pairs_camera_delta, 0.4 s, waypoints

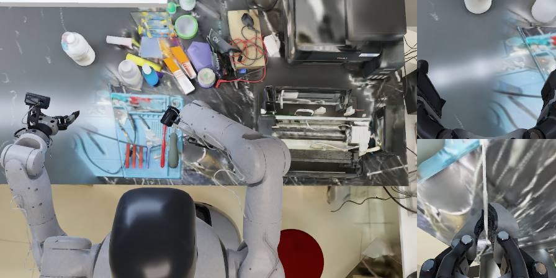R -37 -28 1437, -1 13 99, 49 -87 11, 4. L -499 -106 1334, 16 -68 72, 98 20 -3, 121. Camera 1484, 0 -13 -99

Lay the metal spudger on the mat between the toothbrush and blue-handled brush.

R: position x=-65 y=+21 z=-6 rotation rx=-0.5 ry=+3.4 rz=+25.4 grip=-4 | L: position x=+0 y=+0 z=+0
